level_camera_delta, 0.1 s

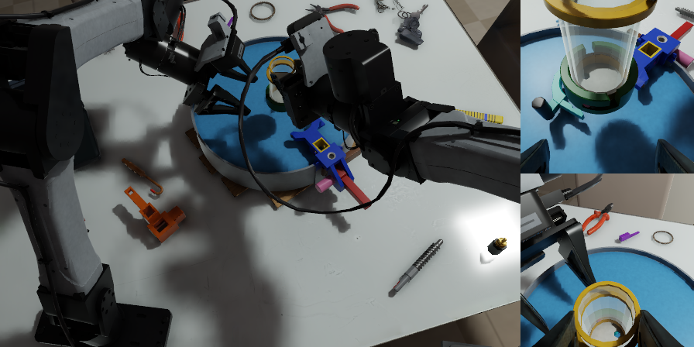R 3 539 453, -53 40 75, 82 1 57, 39. L -67 610 475, 83 55 -14, -16 -1 -99, 65. Camera 737, -6 88 47, 100 7 0

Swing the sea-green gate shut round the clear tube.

R507521497496499496488 L500500500500500500501
